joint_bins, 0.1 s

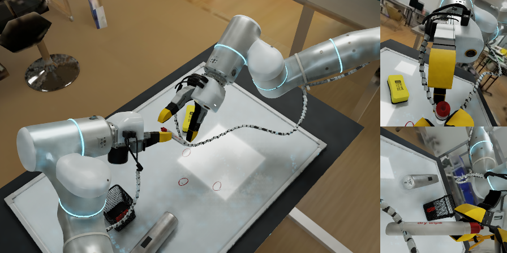R joints -82 56 -30 100 -27 44 -76, 773 33 190, -15 88 -44, 31 47 83, 120. L joints 64 62 18 84 45 17 -23, 774 51 204, -18 -89 -42, -93 2 37, 16. Camera 322 443 1018, 42 -44 -79, -73 -68 0

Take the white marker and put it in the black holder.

128 128 128 128 128 128 128 254 128 128 128 128 128 128 128 0
